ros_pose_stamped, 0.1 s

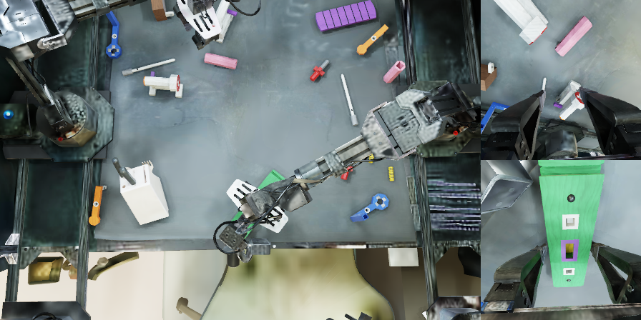R -216 -11 18, 5 -3 -100, 64 77 1, 62. L 183 142 139, -9 8 -99, -87 -50 4, 48. Camera -291 28 1039, 18 1 -98, -1 -100 -1
right_pose: {position: {x: -0.2159, y: -0.0109, z: 0.0178}, orientation: {x: 0.338, y: 0.941, z: -0.007, w: 0.030}}
right_gripper: {position: 0.0620}
left_pose: {position: {x: 0.1828, y: 0.1416, z: 0.1390}, orientation: {x: -0.864, y: 0.500, z: 0.056, w: 0.011}}
left_gripper: {position: 0.0483}

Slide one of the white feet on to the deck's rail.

right_pose: {position: {x: -0.2166, y: -0.0107, z: 0.0200}, orientation: {x: 0.338, y: 0.941, z: -0.004, w: 0.027}}
right_gripper: {position: 0.0628}
left_pose: {position: {x: 0.1802, y: 0.1177, z: 0.1252}, orientation: {x: -0.812, y: 0.582, z: 0.042, w: 0.004}}
left_gripper: {position: 0.0472}
